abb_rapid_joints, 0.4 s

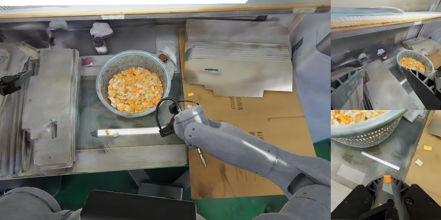R joints 125 49 -162 -119 105 48 -67, 317 -31 34, 28 18 -94, 54 -84 0, 15. L joints 152 -36 -161 -118 -57 41 -37, 357 407 294, 77 -30 -57, -36 -93 0, 83. Camera 95 -22 824, 33 4 -94, 11 -99 0
T_ROB_R: MoveAbsJ [124.9,49.0,-162.1,-119.2,105.2,48.1,-66.6], vmax, fine, tool0;
T_ROB_R: g_MoveTo 14.9;
T_ROB_L: MoveAbsJ [152.4,-36.2,-161.0,-118.5,-57.2,40.5,-36.9], vmax, fine, tool0;
T_ROB_L: g_MoveTo 82.6;

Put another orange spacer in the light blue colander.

T_ROB_R: MoveAbsJ [129.6,50.8,-159.7,-120.9,116.8,49.6,-75.2], vmax, fine, tool0;
T_ROB_R: g_MoveTo 6.9;
